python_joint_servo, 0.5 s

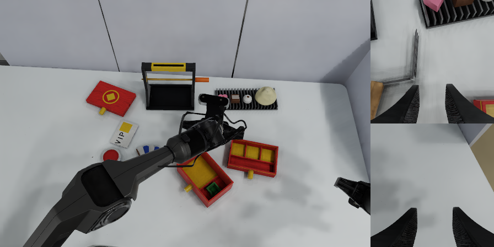R joints -29 67 -41 -1 47 0, 217 -430 152, 30 -17 -94, -49 -87 0, 35. L joints -50 143 -121 29 47 -53, 441 -103 59, 54 -14 -83, -19 -98 4, 25. Camera 11 -37 827, 50 2 -87, 5 -100 0
right.servo_j([-0.508, 1.162, -0.709, -0.013, 0.820, -0.002])
right.gripper.move(0.035)
left.servo_j([-0.880, 2.504, -2.118, 0.498, 0.814, -0.922])
left.gripper.move(0.025)

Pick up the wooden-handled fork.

left.servo_j([-0.832, 2.502, -2.105, 0.474, 0.756, -0.856])
